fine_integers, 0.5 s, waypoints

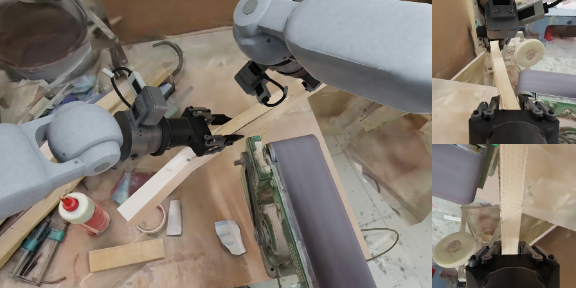R 545 -290 329, 24 -50 -83, 90 44 0, 28. L 454 -104 335, 21 -81 -55, -97 -25 0, 38. Camera 168 -16 883, 43 -7 -90, -16 -99 0
54525,-29032,32925,13776,22137,-4273,2812,45380,-10433,33488,18593,-14401,10029,3785

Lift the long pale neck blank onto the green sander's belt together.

51513,-29877,33389,14104,22004,-4384,0,42903,-11002,34066,18303,-14636,9894,0
